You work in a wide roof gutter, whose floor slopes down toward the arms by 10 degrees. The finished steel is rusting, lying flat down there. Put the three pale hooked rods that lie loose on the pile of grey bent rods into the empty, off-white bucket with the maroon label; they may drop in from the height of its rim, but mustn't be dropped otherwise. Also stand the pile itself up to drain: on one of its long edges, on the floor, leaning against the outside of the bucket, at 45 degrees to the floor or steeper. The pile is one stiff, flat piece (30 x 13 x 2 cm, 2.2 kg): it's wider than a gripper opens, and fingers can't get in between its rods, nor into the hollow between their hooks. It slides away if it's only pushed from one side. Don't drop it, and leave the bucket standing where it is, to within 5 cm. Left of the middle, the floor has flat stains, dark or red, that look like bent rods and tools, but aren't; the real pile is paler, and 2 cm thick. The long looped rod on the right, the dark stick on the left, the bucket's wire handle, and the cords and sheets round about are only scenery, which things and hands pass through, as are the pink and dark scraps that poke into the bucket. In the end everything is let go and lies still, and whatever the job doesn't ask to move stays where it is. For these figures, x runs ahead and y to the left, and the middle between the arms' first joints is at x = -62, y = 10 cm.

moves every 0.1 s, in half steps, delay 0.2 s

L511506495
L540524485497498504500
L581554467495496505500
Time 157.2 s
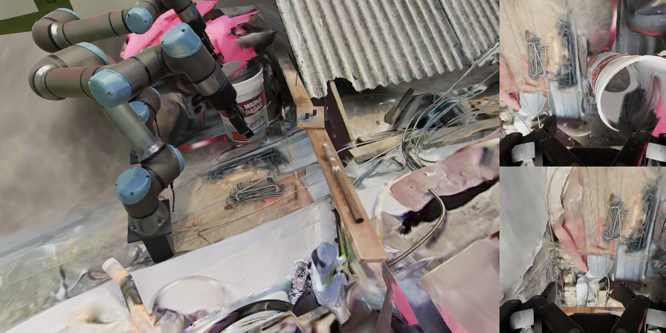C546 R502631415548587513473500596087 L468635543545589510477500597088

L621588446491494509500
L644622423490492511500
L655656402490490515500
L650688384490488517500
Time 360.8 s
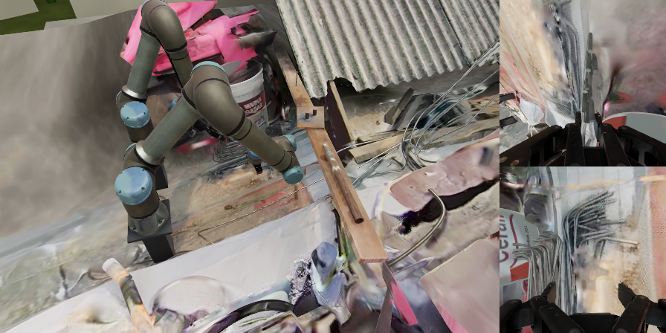C546 R510750501499580560531557424087 L469755549580556480487548587020

hold
hold
hold
hold
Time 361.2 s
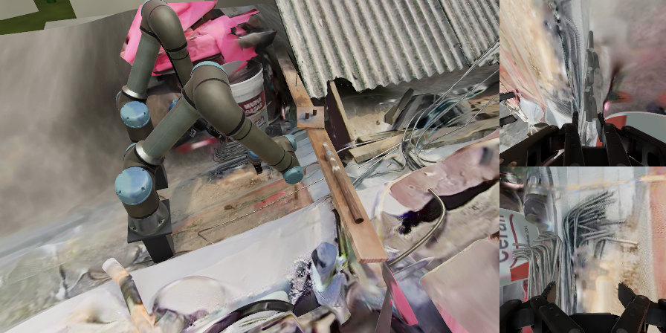C546 R510750501499580560531557424087 L469755549580556480487549586028

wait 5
L500500500500500500508
L500500500500500500508
L500500500500500500507
hold
hold
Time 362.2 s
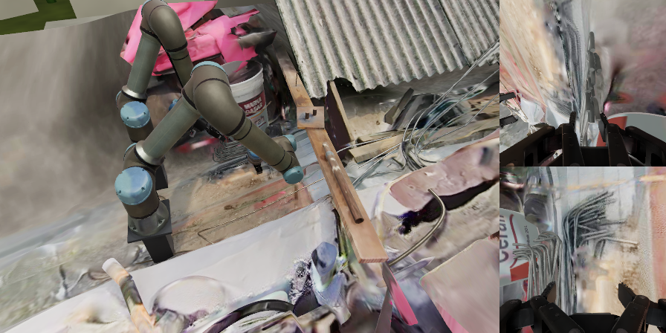C546 R510750501499580560531557424087 L469755549580556480488549586035

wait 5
L500500500500500500517
L500500500500500500517
L500500500500500500517
hold
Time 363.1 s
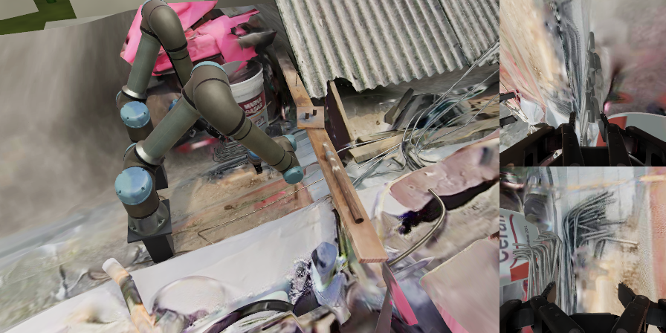C546 R510750501499580560531557424087 L469755549580556480487549586042

hold
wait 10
L490492503
L479486505
L473480508
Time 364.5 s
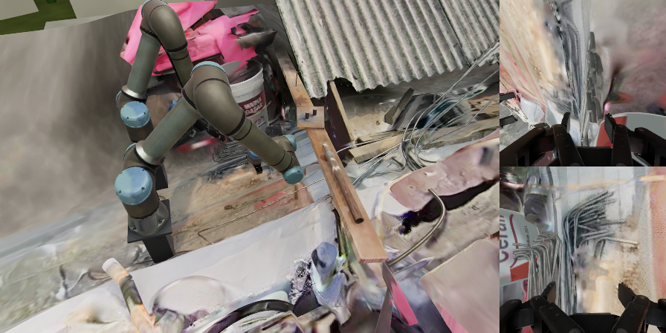C546 R510750501499580560531557424087 L469755549580556480487549586052

L479486505
L481484503502500498536
L479482503502500500536
L475478503500500500535
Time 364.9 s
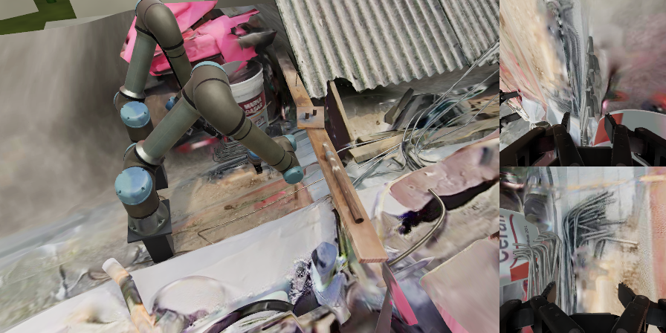C546 R510750501499580560531557424087 L465752550580556480487549586052

L481484503500500500522
L484480498500500498508
L485476494
L483472490
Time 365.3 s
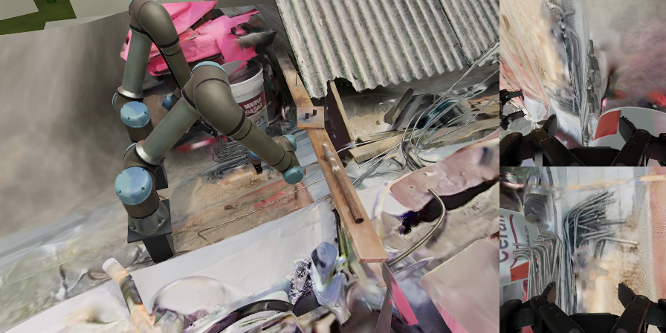C546 R510750501499580560531557424087 L461749550581556480488549587088

L485472490
L485472490
L487476492
L487478492
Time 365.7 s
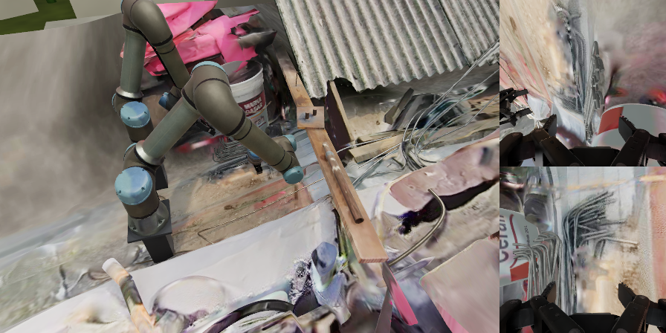C546 R510750501499580560531557424087 L459744549581556480488549586087

L487476490
L486472488
L486472488
L485472490
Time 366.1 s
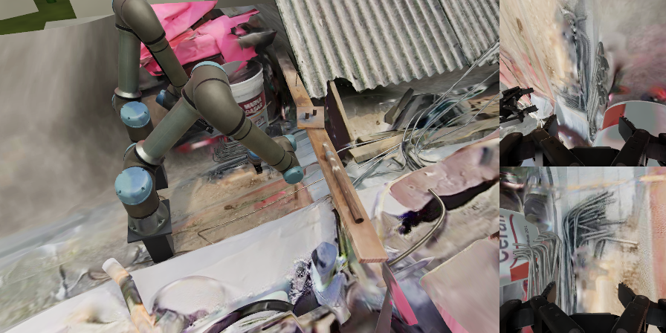C546 R510750501499580560531557424087 L456740547581556480488549586087

L485472490
L491482493
L495492495
hold
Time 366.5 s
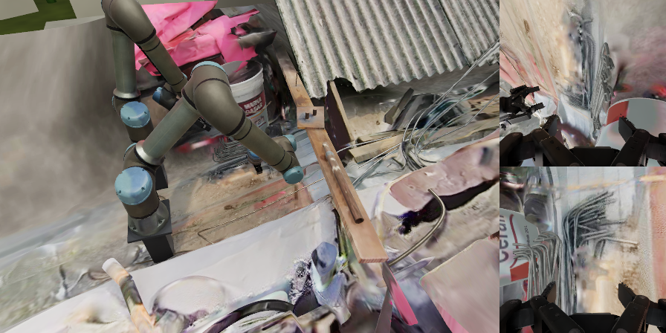C546 R510750501499580560531557424087 L454735545581556480488549587087

hold
hold
hold
hold
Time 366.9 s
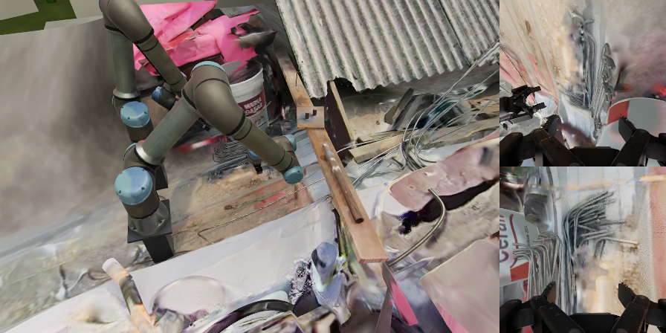C546 R510750501499580560531557424087 L453734544581556480488549586087

hold
hold
hold
hold
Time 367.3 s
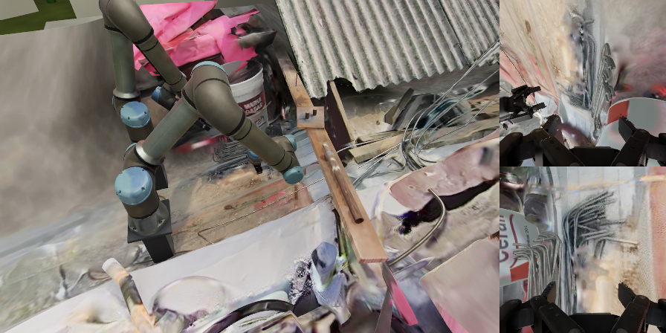C546 R510750501499580560531557424087 L453734545581556480488549587087

hold
hold
hold
hold
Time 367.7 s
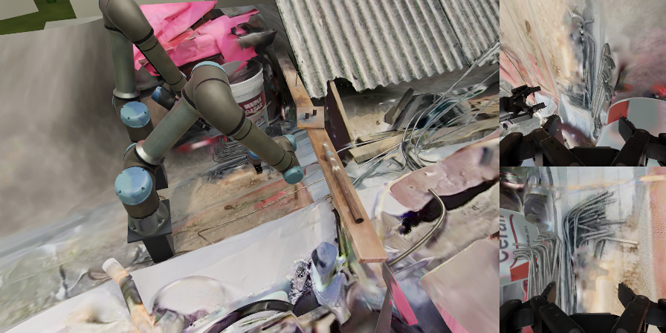C546 R510750501499580560531557424087 L453734545581556480488549587087

done
